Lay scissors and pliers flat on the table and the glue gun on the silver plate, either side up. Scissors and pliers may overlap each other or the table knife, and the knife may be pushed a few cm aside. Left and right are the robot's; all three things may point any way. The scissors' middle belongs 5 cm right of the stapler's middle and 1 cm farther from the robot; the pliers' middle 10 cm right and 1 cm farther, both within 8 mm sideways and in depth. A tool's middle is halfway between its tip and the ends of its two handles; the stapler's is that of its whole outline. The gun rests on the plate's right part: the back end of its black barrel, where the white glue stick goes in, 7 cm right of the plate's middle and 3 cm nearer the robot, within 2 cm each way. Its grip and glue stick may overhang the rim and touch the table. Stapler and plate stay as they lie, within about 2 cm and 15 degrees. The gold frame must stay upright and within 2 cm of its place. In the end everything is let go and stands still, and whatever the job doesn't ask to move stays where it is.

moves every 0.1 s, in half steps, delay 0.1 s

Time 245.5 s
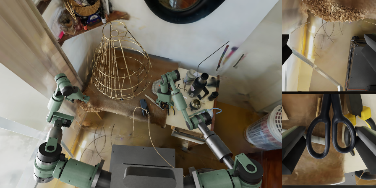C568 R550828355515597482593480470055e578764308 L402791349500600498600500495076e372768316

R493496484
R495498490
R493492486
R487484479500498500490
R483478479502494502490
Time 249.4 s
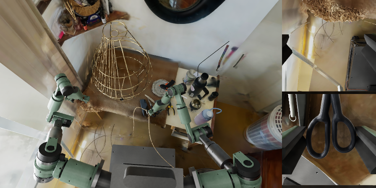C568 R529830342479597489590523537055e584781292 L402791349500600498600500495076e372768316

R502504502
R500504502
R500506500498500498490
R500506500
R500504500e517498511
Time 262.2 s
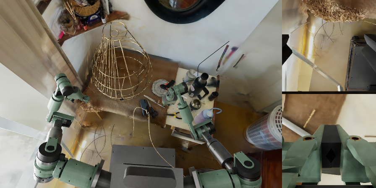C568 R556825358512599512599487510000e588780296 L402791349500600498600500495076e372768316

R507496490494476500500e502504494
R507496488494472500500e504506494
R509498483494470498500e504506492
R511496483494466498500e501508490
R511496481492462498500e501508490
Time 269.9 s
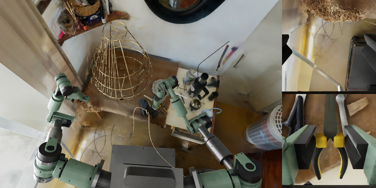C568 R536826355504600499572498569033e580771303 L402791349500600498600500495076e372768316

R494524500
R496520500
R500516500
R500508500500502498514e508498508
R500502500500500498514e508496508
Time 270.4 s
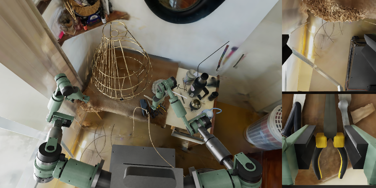C568 R535831356504600499572498569033e580771302 L402791349500600498600500495076e372768316

R500500500500498500513
R500500500500500500506
hold
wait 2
R500480498500500500505
R500460498500500500505
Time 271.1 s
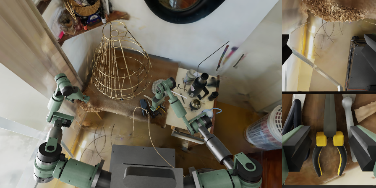C568 R535831355505600498572497569046e581771303 L402791349500600498600500495076e372768316

R498444498500500502514
R498436498500500500511
R498438498500500500508
R496440498
R498466498
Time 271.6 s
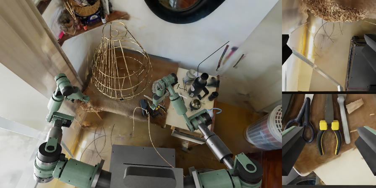C568 R535817354505600498572497569059e579767306 L402791349500600498600500495076e372768316

R498490502
R500498502
hold
hold
hold
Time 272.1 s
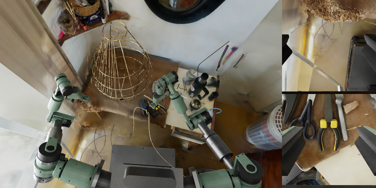C568 R535813355505600499572497569059e579765308 L402791349500600498600500495076e372768316

hold
hold
hold
hold
hold
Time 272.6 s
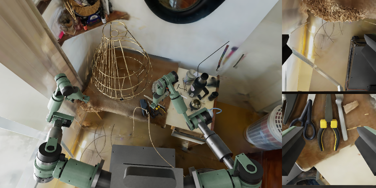C568 R535813355505600499572497569059e579765308 L402791349500600498600500495076e372768316

hold
hold
hold
hold
hold
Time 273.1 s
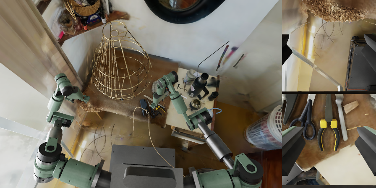C568 R535813355505600499572497569059e579765308 L402791349500600498600500495076e372768316

done
